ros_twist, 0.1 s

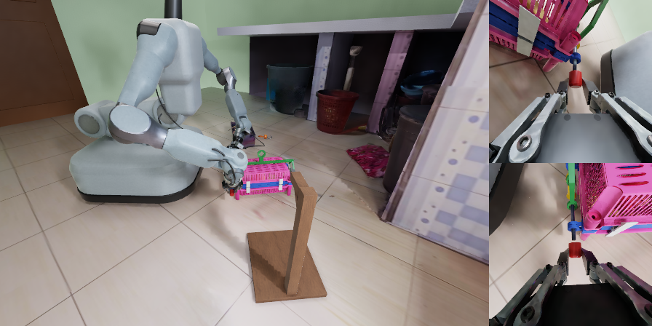R 245 -248 85, -9 50 -86, 98 17 0, 24. L 200 22 84, -30 -77 -57, -76 -17 63, 24. Camera 328 -1060 712, -2 87 -49, 100 3 0

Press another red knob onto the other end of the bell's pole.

right_twist: {linear: {x: 0.000, y: 0.025, z: 0.001}, angular: {x: 0.00, y: 0.00, z: 0.00}}
right_gripper: {position: 0.000}
left_twist: {linear: {x: 0.005, y: -0.020, z: -0.001}, angular: {x: 0.00, y: 0.00, z: 0.00}}
left_gripper: {position: 0.000}
